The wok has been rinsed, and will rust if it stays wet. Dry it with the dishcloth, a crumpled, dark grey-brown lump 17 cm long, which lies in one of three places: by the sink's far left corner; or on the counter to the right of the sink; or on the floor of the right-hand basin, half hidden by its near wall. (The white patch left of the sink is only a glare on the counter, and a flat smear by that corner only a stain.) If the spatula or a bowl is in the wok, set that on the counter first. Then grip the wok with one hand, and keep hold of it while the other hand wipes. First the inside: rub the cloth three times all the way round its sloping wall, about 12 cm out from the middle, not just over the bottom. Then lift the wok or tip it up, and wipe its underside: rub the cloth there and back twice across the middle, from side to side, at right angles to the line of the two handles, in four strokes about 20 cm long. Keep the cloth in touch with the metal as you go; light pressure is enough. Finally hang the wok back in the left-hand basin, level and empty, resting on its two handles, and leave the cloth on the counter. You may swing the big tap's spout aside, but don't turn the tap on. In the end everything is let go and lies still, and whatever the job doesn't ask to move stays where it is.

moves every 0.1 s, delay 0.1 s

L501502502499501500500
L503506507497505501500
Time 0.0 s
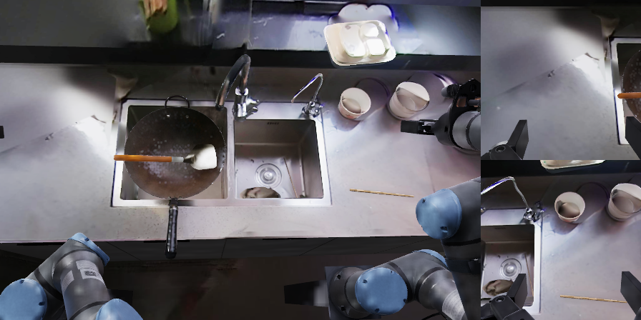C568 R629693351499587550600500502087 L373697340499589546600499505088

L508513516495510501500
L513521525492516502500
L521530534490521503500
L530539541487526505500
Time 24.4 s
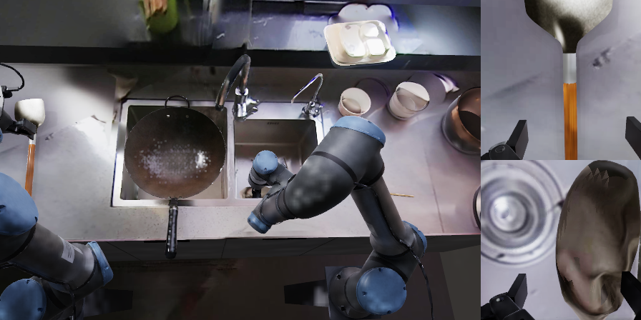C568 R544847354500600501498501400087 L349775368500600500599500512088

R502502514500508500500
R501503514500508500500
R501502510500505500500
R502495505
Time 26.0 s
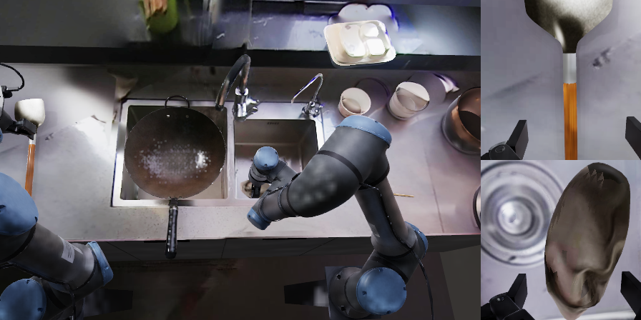C568 R544844355500600501491501400087 L349775368500600500599500512088

R501502497
R500502497
R501502497
R500502496
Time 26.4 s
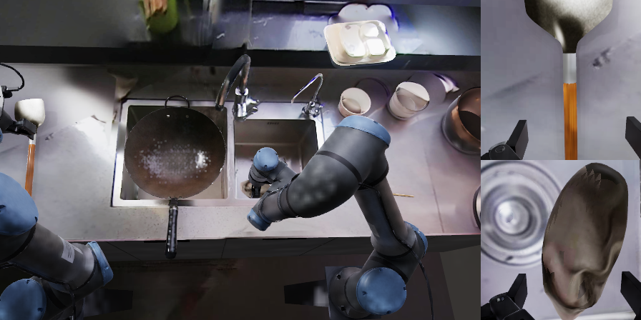C568 R544845354500600501491501400087 L349775368500600500599500512088

R500502496499499500500
R500502497
R501502497
R501503497
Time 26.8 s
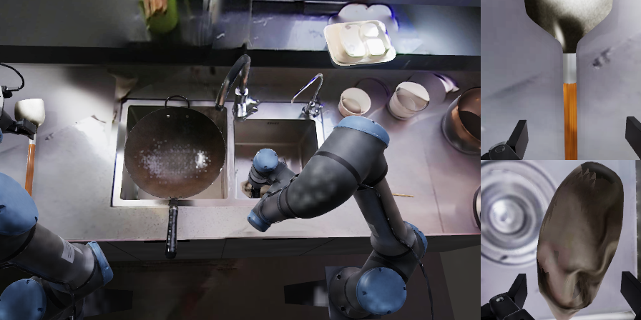C568 R544845353500600500492500400087 L349775368500600500599500512088

R501503497
R501502498
R501502499
R501502500
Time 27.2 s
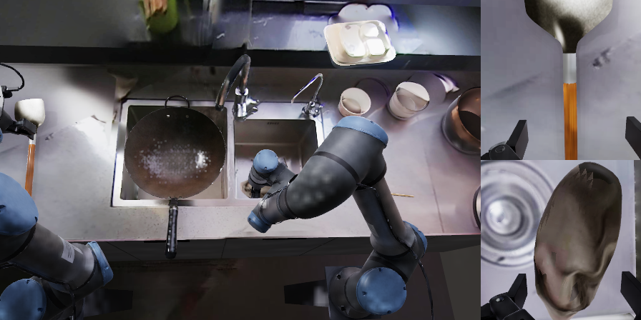C568 R544846352500600500492500400087 L349775368500600500599500512088

R500503500
R500500500
R500500500
hold
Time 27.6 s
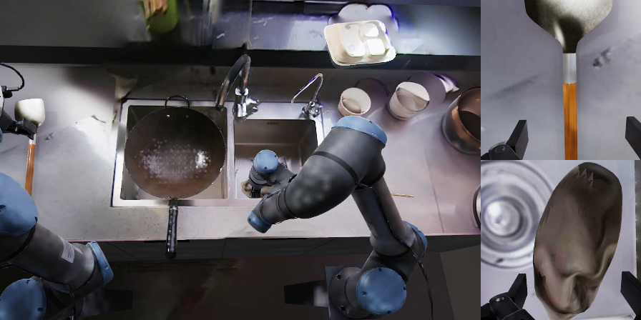C568 R544846352500600500492500400087 L349775368500600500599500512088

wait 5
R500501500500502500500
R500502501500505500500
R500503501500507500500
R501503501500507500500
R501503501500506500500
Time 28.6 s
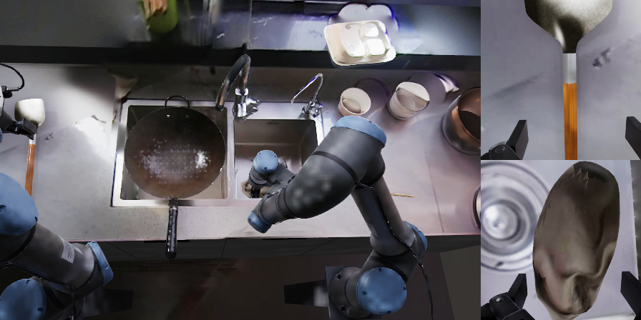C568 R544847352500600500486500401087 L349775368500600500599500512088

R501503501500507500500
R501504501500507500500
R500503501500507500500
R500503501500506500500
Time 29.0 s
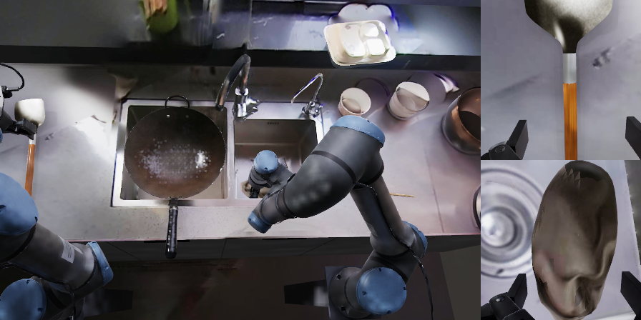C568 R544848353500600500477500403087 L349775368500600500599500512088

R500500500500500500500
R500500500500500500500
hold
R500500498
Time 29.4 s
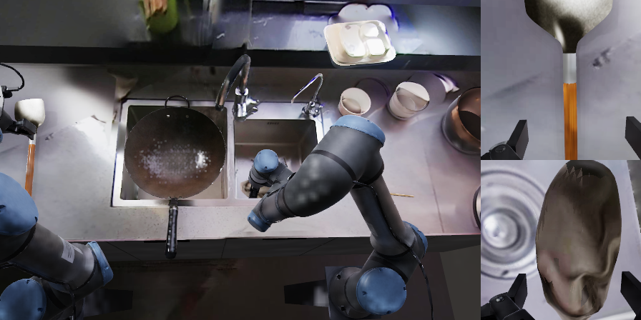C568 R544848353500600500476500403087 L349775368500600500599500512088

hold
hold
R499501499500496500500
R499501499500492499500
R499501499500492499500
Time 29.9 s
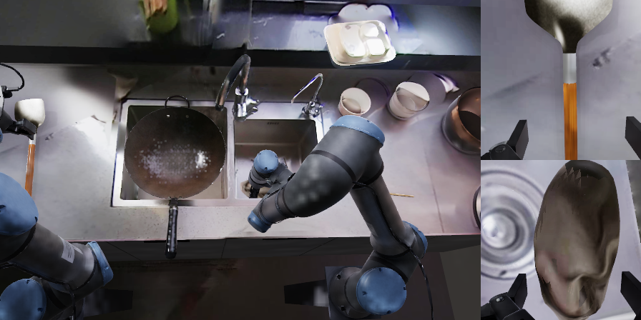C568 R544848353500600500480500402087 L349775368500600500599500512088

R500502499500495499500
R499503499500497500500
R499503498500497500500
R500503498500496500500
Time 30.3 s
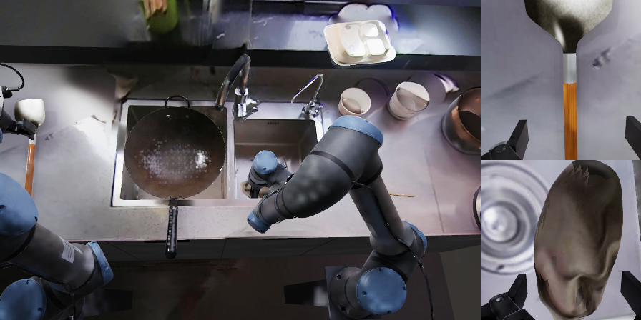C568 R544848353500600500485500401087 L349775368500600500599500512088

R500502498
R501502499
R501502499
hold
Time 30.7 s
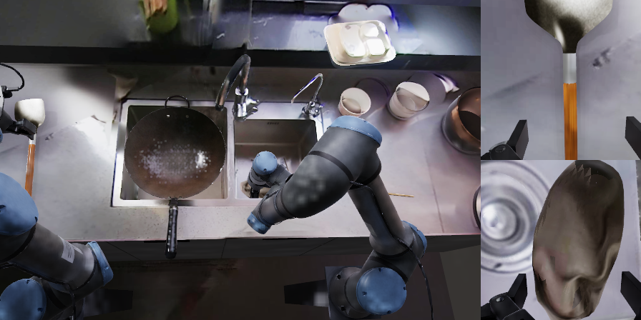C568 R544849353500600501487501401087 L349775368500600500599500512088

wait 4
R500501500
R500502500
R500502500
R499502500
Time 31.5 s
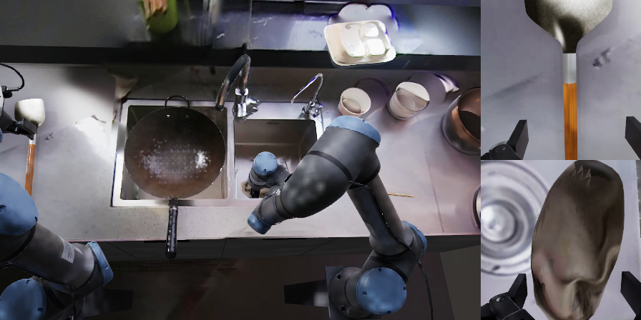C568 R544849352500600500487500401087 L349775368500600500599500512088

hold
R499502501
hold
R499502501
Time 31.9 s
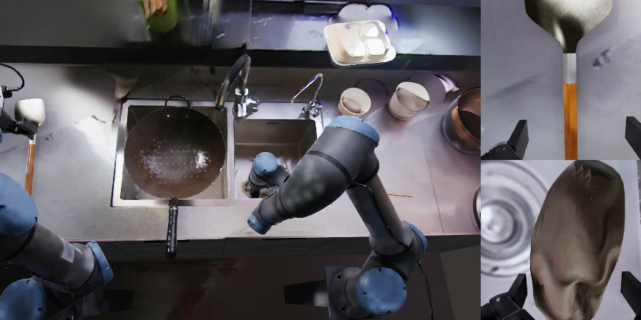C568 R544850352500600500487500401087 L349775368500600500599500512088

R499501500
R499502500
hold
R500502500
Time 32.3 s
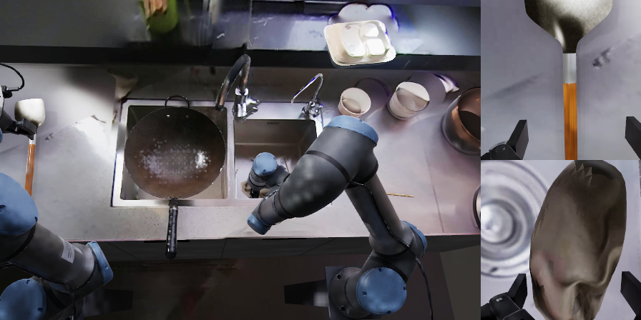C568 R544851352500600500488500401087 L349775368500600500599500512088

hold
R499502501
hold
hold
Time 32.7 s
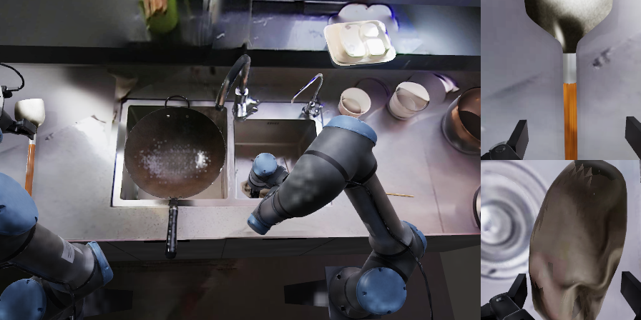C568 R544851352500600500488500401087 L349775368500600500599500512088

R499501500
R499501500
R500502500
R500502501
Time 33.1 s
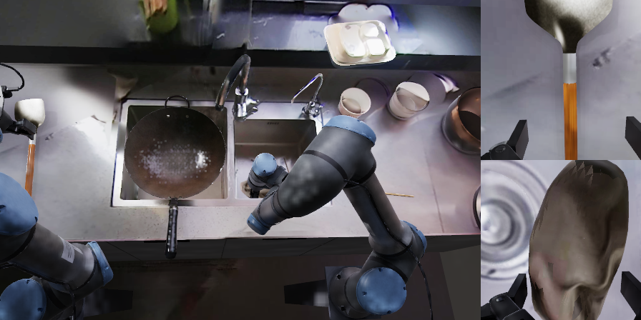C568 R544852352500600500487500401087 L349775368500600500599500512088

R500502500
R500502500
hold
R500502500
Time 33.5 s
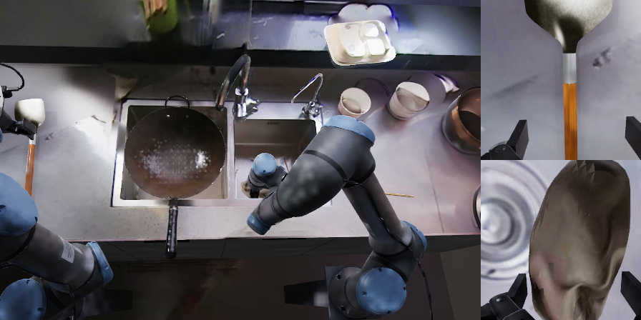C568 R544852352500600500487500401087 L349775368500600500599500512088

hold
R500502500
R500502500
R500502500
R500502500
